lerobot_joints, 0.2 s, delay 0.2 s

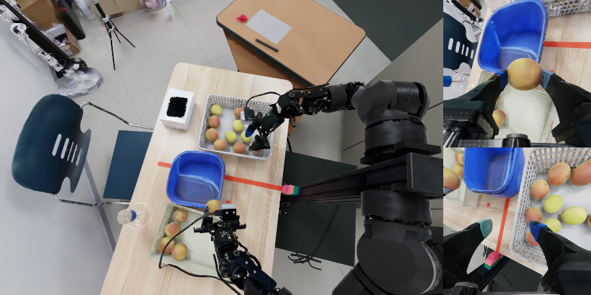R joints -7 39 -10 113 58 -11 -56, 267 -118 159, 46 44 -77, 19 -90 -40, 64. L joints -40 -55 66 80 -18 -33 -4, 338 130 146, 41 -63 -66, -91 -22 -35, 50. Camera 314 132 850, 6 -29 -95, -98 -20 0
{"right_j1.pos": -7.3, "right_j2.pos": 38.5, "right_j3.pos": -10.1, "right_j4.pos": 113.3, "right_j5.pos": 57.9, "right_j6.pos": -11.0, "right_j7.pos": -56.3, "right_grip.pos": 68, "left_j1.pos": -40.5, "left_j2.pos": -54.8, "left_j3.pos": 65.6, "left_j4.pos": 79.8, "left_j5.pos": -17.6, "left_j6.pos": -32.8, "left_j7.pos": -4.1, "left_grip.pos": 53}

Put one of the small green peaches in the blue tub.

{"right_j1.pos": -18.4, "right_j2.pos": 42.7, "right_j3.pos": -6.6, "right_j4.pos": 110.0, "right_j5.pos": 47.9, "right_j6.pos": -15.2, "right_j7.pos": -48.3, "right_grip.pos": 67, "left_j1.pos": -45.7, "left_j2.pos": -54.3, "left_j3.pos": 69.3, "left_j4.pos": 67.0, "left_j5.pos": -1.6, "left_j6.pos": -32.7, "left_j7.pos": -8.8, "left_grip.pos": 20}
